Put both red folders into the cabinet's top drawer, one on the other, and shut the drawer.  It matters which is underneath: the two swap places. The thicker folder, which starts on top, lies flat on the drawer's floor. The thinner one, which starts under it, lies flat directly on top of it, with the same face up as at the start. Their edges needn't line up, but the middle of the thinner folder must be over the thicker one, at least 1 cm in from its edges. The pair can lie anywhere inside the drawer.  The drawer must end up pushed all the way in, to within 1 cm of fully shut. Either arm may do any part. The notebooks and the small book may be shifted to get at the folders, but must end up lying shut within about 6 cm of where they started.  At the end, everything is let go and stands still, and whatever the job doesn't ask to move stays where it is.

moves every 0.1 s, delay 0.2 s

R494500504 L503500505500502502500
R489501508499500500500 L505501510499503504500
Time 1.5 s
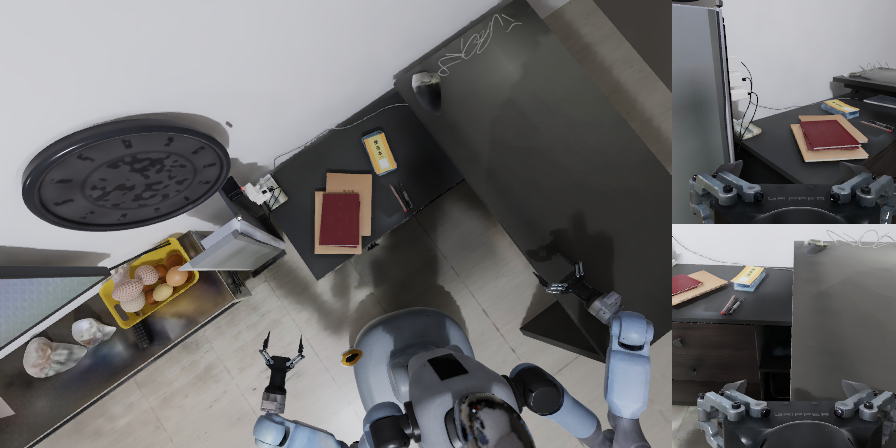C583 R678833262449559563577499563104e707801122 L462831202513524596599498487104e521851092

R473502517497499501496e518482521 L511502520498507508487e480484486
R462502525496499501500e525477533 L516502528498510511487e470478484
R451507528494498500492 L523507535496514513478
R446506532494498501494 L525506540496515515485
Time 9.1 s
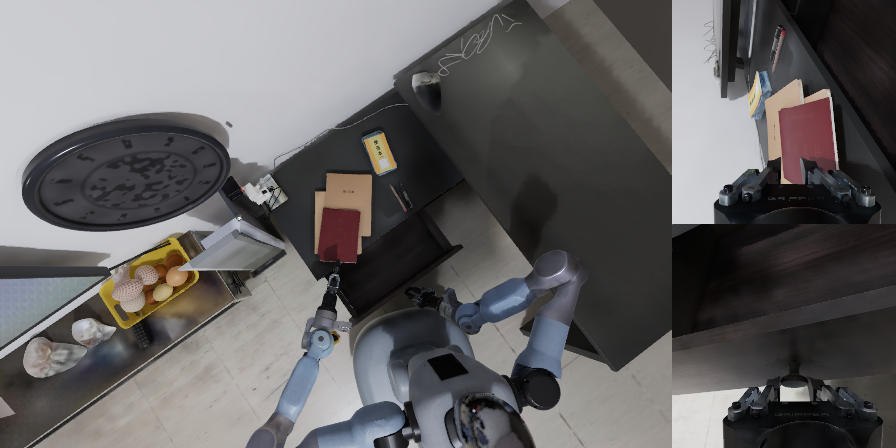C583 R575910233439576524572540556030e671791252 L504860258522536591493593465022e452786123

R499499502
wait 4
L496503498501500499485
L492506495503500498485
L479518488506500497500
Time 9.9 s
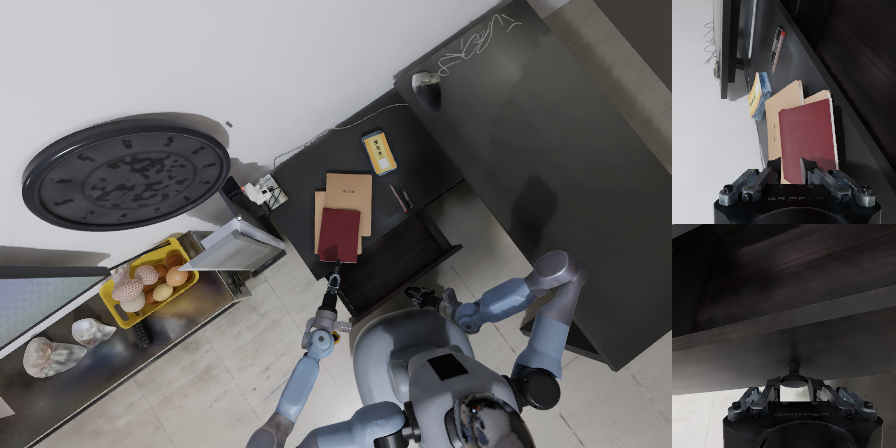C583 R575910233439576524572540556030e671791252 L504860258523535591493594466020e452786123

L470526483509500496508
L469538488510499496518
L477542496511500495515
L487534502507499496507
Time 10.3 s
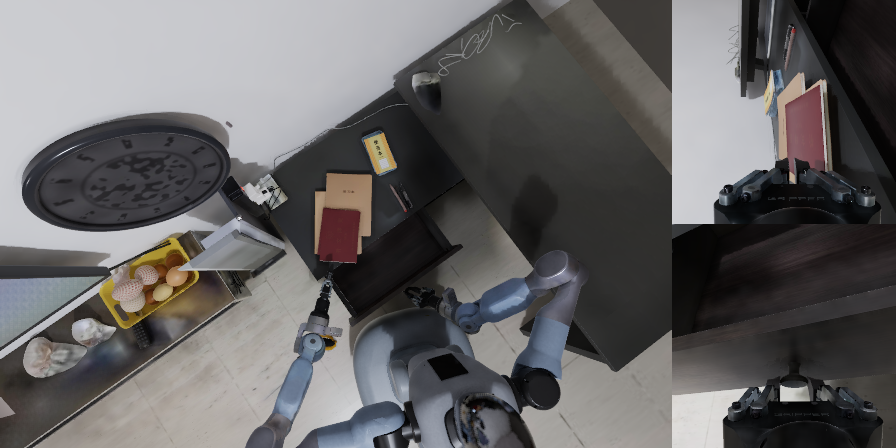C583 R575910233439576524572540556030e671791252 L497864254526520594498598479011e452788123

L491524505503498499500
L497508504
L497504502
L498501501
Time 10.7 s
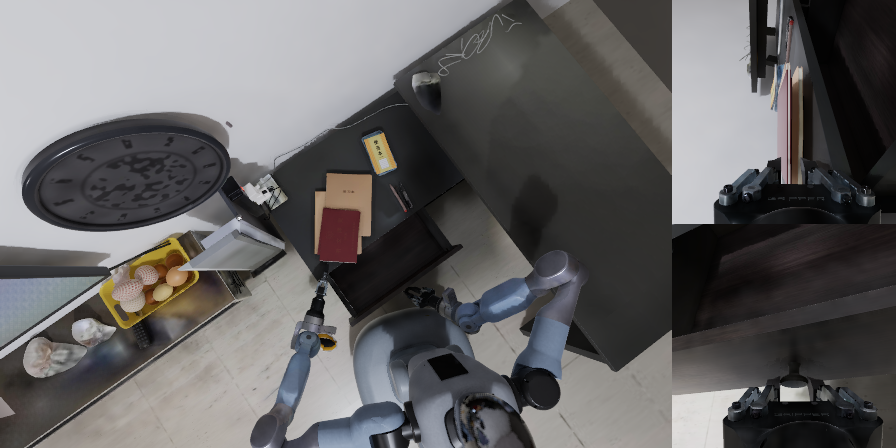C583 R575910233439576524572540556030e671791252 L494876255526510596503599489022e454802125

L498501501
hold
hold
hold
hold
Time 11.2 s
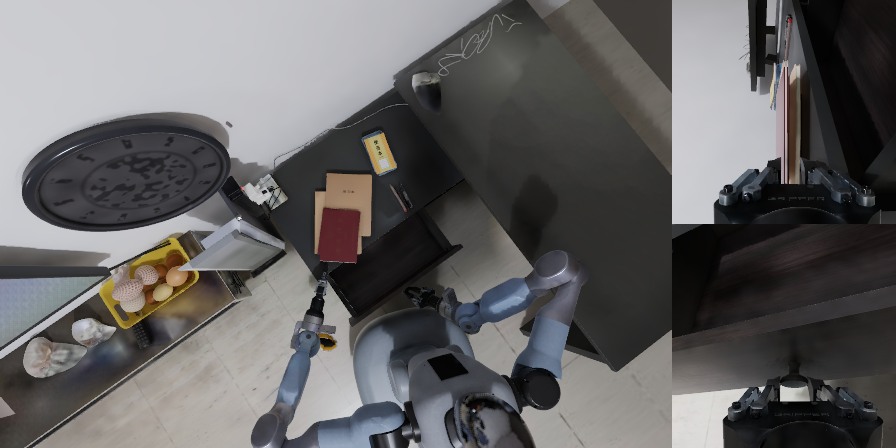C583 R575910233439576524572540556030e671791252 L493876256526510596503599489022e454803125

hold
L501498502
L501497505
L503497510
L504497514
L503497512
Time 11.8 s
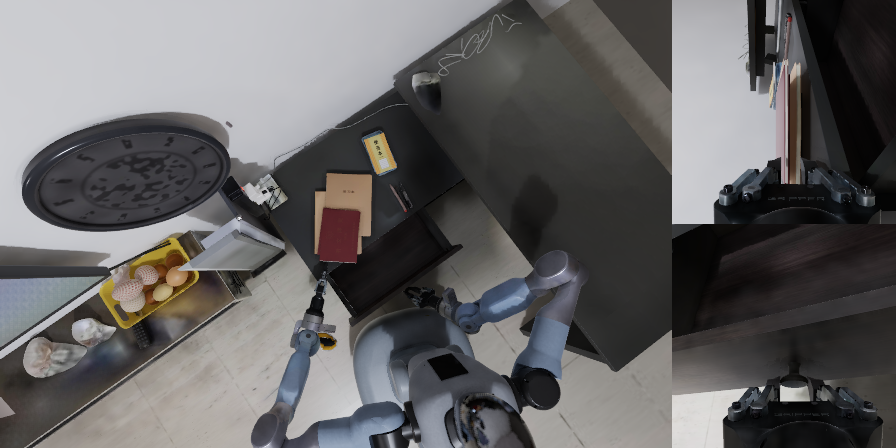C583 R575910233439576524572540556030e671791252 L494876257526510596502599489022e454803125

L501498509
L500499505500500500478
L499500502500500500478
L499500500500500500488
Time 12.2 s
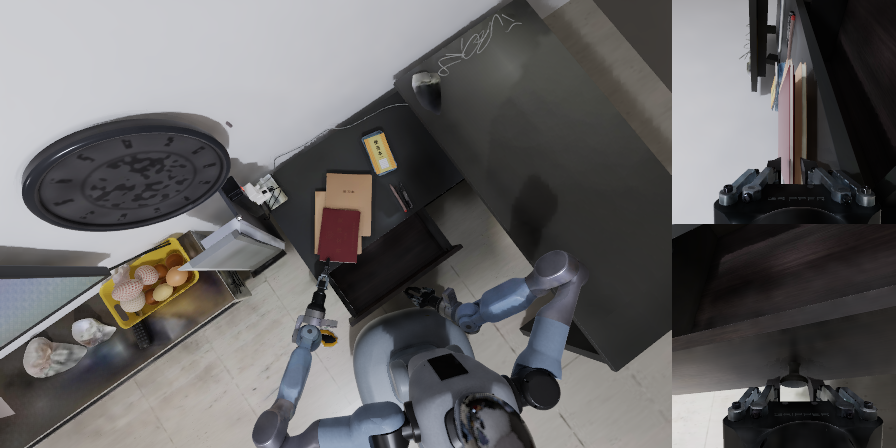C583 R575910233439576524572540556030e671791252 L495875261526510596503599489017e454806127

L499501500500500500495
L499501500500500500495
L499501500500500500495
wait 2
L500496500
L500491500501500501495
L500480500504500501495
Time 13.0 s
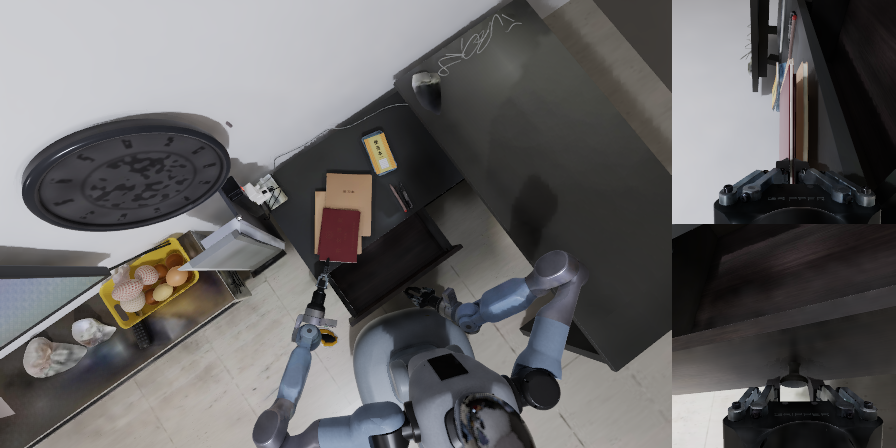C583 R575910233439576524572540556030e671791252 L495875261526509596503599489006e454806127

L501472500505500501495
L502477500504500500496
L503482500504501500496
L502490500
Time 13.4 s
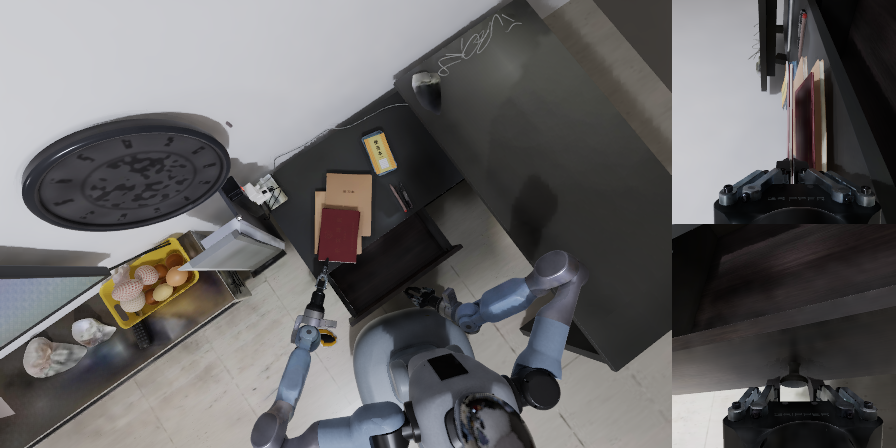C583 R575910233439576524572540556030e671791252 L494868261526506596501600493005e454803126

L501495500
L502496500
L502496500
L502496500
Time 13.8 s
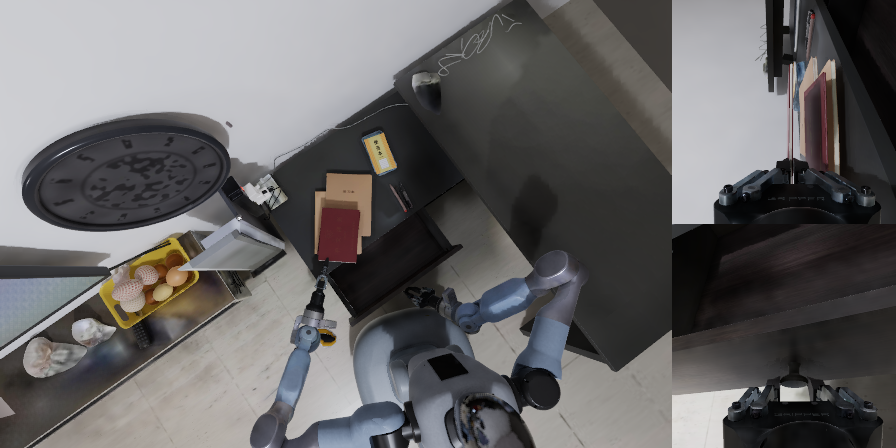C583 R575910233439576524572540556030e671791252 L494866262526504596501600495005e453802126

L502496500
L502498500
hold
hold
hold
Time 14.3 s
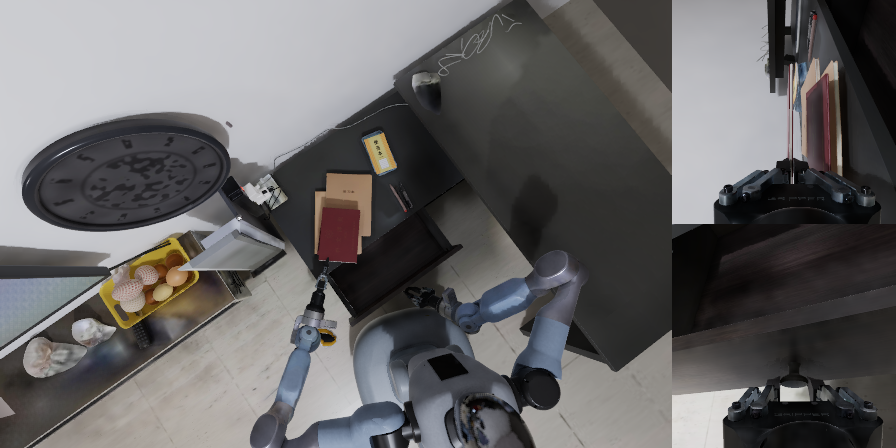C583 R575910233439576524572540556030e671791252 L495865262526504596501600496005e453801126

L504499496499503500496
L508499491499506500496
L516500481498512501496
L524501472497518501496
L528501468495522502496
L531501468495525503496
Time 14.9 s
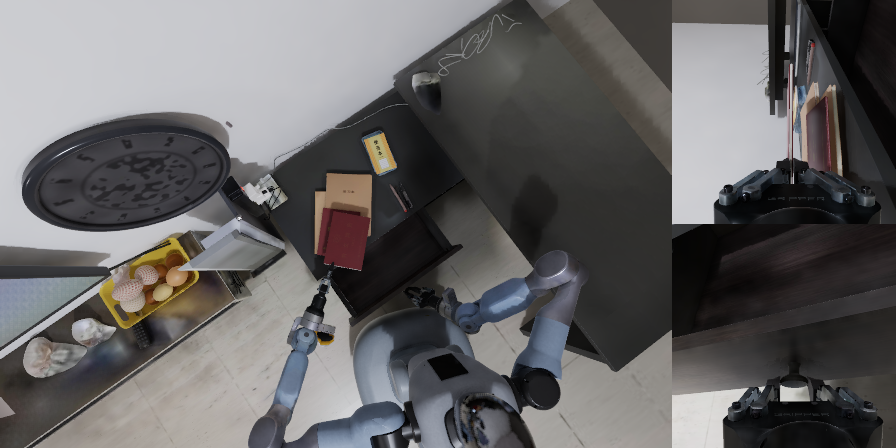C583 R575910233439576524572540556030e671791252 L501864255540505591500600494005e453797125

L533503474495525505496
L533506481495525506496
L536514496494521507496
L538522510494517508496
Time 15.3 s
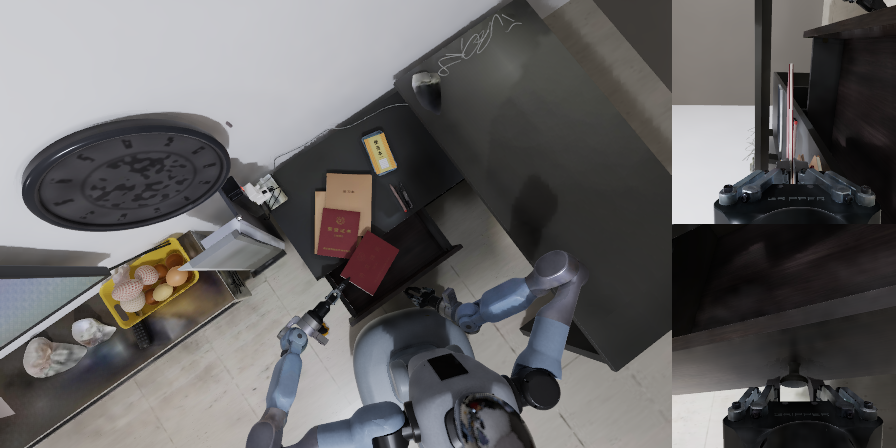C583 R575910233439576524572540556030e671791252 L515865242571515569492599487005e452794125

L536528519496510507496
L529532528497503507496
L522533525496499506496
L518529522497496504496
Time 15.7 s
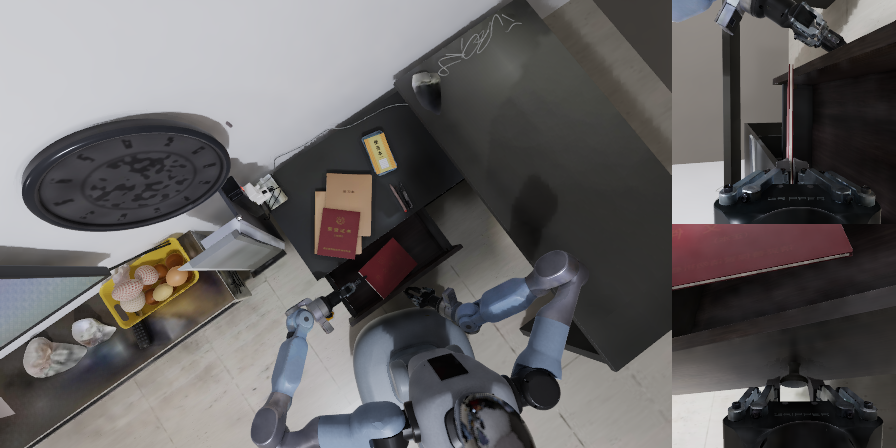C583 R575910233439576524572540556030e671791252 L530875245581528551478596482005e454807132

L514527519497495503496
L514526516497496503496
L511525516498496503496
L510525515498495502496
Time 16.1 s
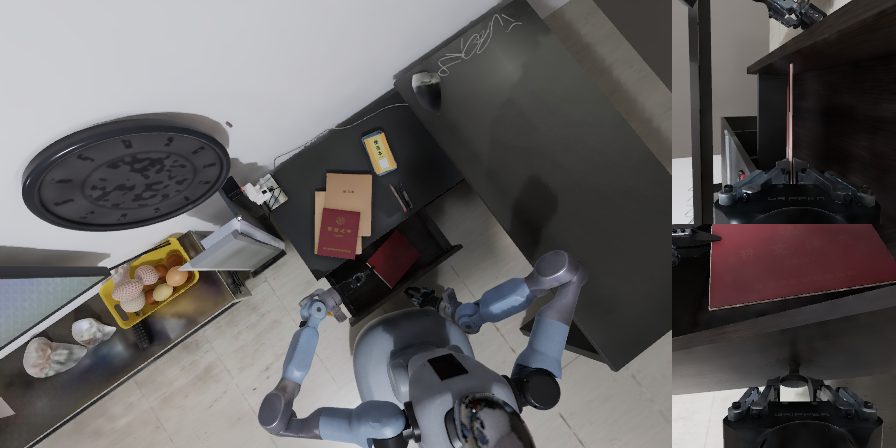C583 R575910233439576524572540556030e671791252 L537887253577536553472593477005e457818138

L505525509498497503514
L502523502497499503507
L499525501494499507515
L500526501492500510509
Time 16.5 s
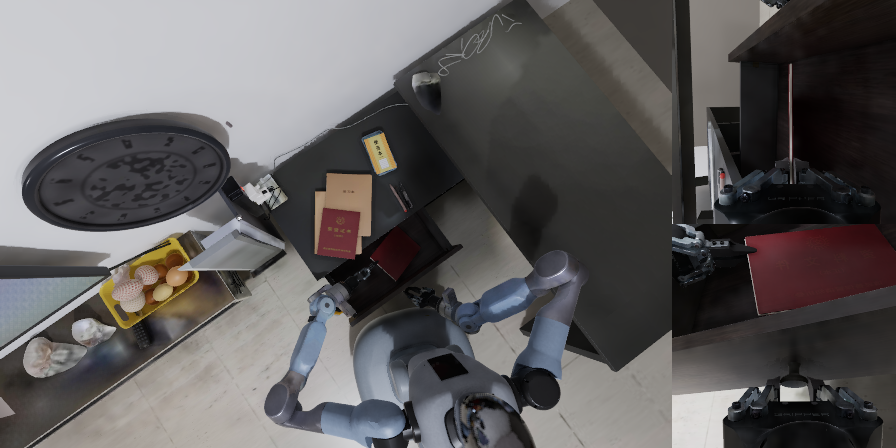C583 R575910233439576524572540556030e671791252 L541896258573540555470592473010e460825143

L502524502491500511513
L502525502489500513508
L503517501492501510507
L504508502496501506500
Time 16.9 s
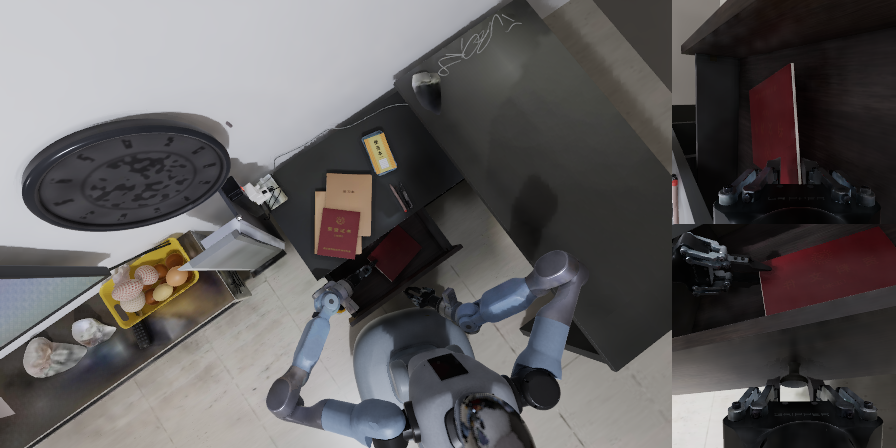C583 R575910233439576524572540556030e671791252 L540907258565558550457581461025e462827146

L501506500497500503500
L502502500
hold
hold
